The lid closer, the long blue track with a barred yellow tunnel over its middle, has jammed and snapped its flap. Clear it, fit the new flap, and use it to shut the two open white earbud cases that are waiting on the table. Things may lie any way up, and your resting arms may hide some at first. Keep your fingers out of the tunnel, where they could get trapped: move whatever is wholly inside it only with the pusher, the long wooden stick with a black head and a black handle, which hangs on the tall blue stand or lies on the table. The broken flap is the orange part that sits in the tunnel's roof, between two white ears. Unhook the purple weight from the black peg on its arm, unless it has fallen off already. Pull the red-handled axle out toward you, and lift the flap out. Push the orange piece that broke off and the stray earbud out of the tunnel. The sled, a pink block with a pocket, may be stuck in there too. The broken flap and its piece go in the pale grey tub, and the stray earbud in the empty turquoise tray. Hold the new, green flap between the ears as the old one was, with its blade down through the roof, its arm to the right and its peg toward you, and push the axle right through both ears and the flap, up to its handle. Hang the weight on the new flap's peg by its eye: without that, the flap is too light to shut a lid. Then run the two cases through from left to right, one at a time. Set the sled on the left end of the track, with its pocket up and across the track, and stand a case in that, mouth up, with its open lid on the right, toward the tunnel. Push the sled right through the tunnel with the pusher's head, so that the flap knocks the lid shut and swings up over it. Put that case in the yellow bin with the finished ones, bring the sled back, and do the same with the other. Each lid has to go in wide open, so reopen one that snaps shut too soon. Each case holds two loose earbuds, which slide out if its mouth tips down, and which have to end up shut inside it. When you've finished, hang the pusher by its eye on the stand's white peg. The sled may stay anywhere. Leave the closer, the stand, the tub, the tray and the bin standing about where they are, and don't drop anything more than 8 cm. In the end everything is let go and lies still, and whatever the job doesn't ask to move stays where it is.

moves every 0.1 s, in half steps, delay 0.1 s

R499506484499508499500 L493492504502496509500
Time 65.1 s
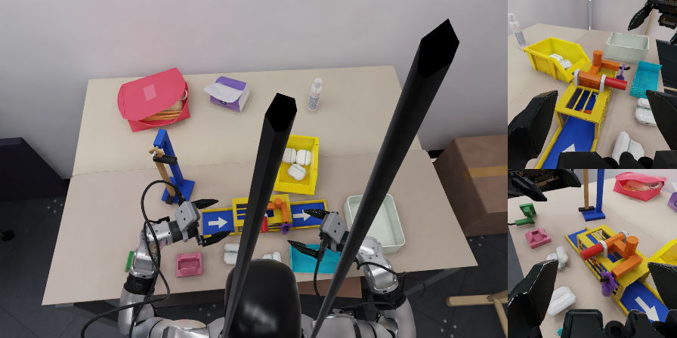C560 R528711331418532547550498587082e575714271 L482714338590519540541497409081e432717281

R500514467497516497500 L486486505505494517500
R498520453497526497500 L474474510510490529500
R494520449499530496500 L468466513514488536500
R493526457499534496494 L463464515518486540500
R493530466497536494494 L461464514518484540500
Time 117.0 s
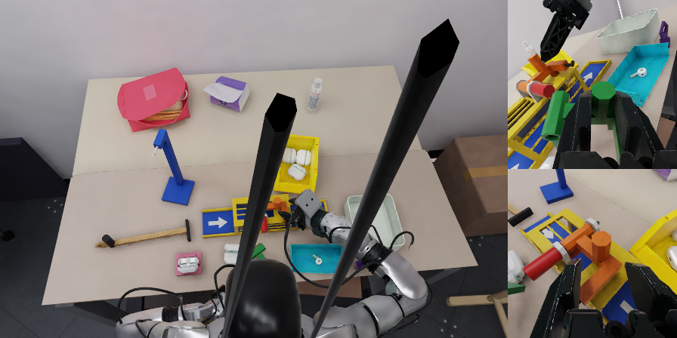C560 R521723349435550557566500575039e576695291 L513732314574511566557540429018e433720276

R493496501 L516530526495498515490
R494494500 L519528529494498514490
R493494498 L512520525494496511490
R494494500 L509516516497498506490
R494496500 L508512509
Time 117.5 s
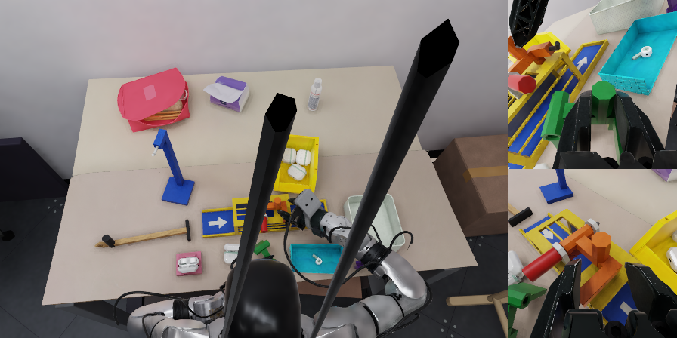C560 R521723350435550557566500575039e576695291 L515741319571523566553544428018e438723280

R496496501 L507512505
R497496500 L510506502503502497490
L510504499
L511504498
L510502496
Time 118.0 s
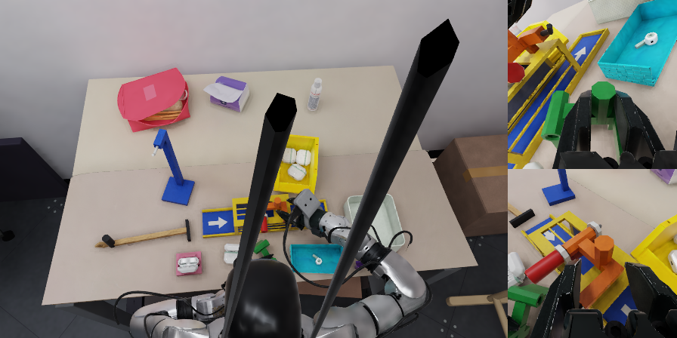C560 R520722350434549557565500576039e576695291 L515745321570525567553545428018e439724280

L510502496
L509502495
L507502493
L506502492
L506500492
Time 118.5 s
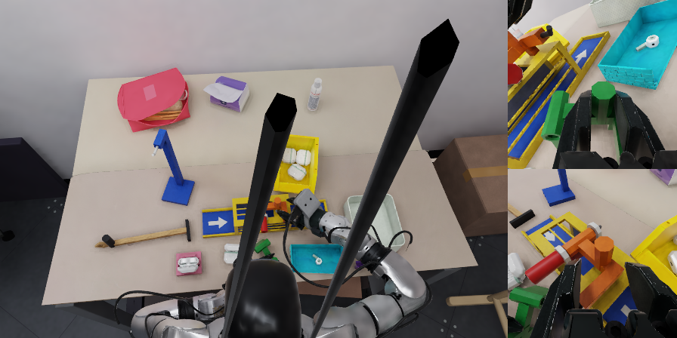C560 R520722350434549557565500576039e576695291 L516745322570522567554545429018e440725280

L505502493
L505502493
L505500493
L503500494
L503500494
L503500497
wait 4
L500500500499500501520
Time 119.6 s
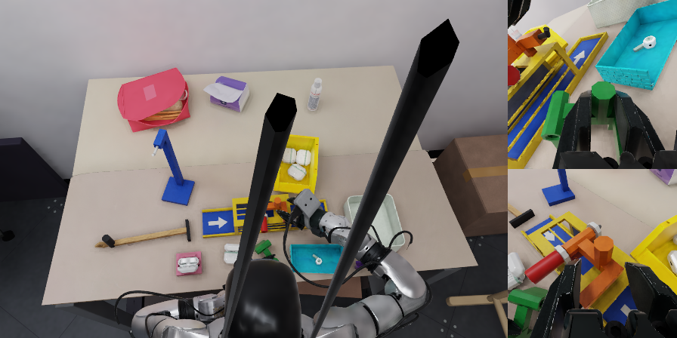C560 R520722350434549557565500576039e576695291 L516745321571522567554545428018e440725280

L500500500499500501520
L499496501500498500514
L501488504
L481486488
L463484472
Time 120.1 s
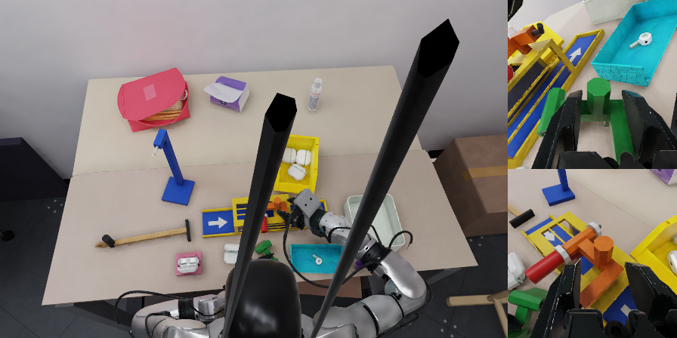C560 R520722350434549557565500576039e576695291 L516746320571525566553544427035e439724279

L447474457
L447468451503504497500
L466474466
L477462502508510503500
L477450532514516512500
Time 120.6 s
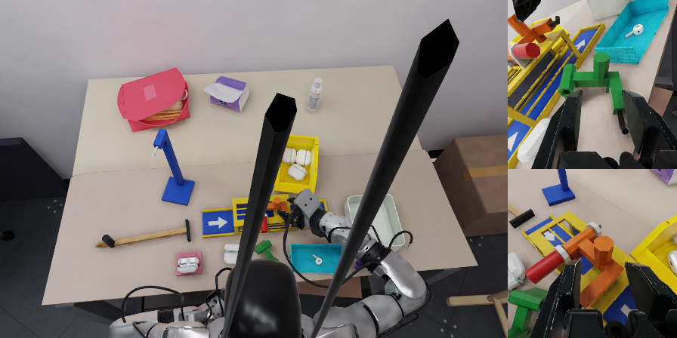C560 R520722350434549557565500576039e576695291 L506743313571525566552545427035e429715274

L467444550518520522500
L470442553519524526500
L475448547520526528500
L476454541520526528500
L479466533522526526500
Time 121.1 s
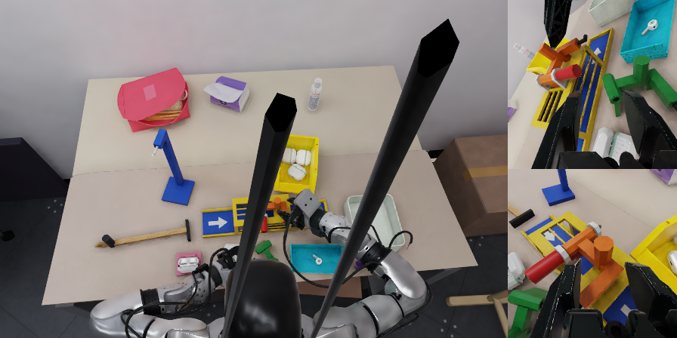C560 R520722350434549557565500576039e576695291 L499732322577530556529563428035e424702279

L476472530523526528500
L479478525524526529500
L481480523526524531500
L485486519526524531500
L485488519526524531500
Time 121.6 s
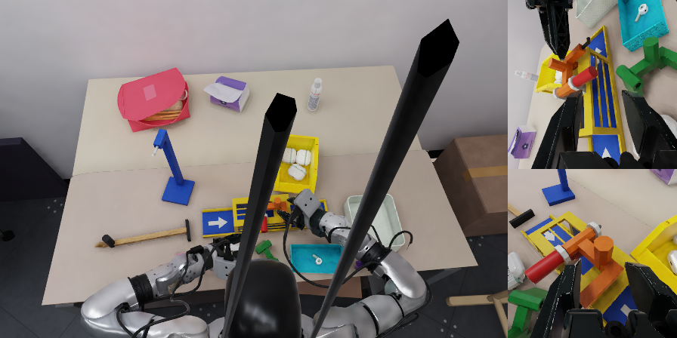C560 R520722350434549557565500576039e576695291 L496728326581539544500575434035e423694281

L487492518528524531500
L488494517528524531500
L492496515528524531500
L496498517528522531500
L501500518527522529500
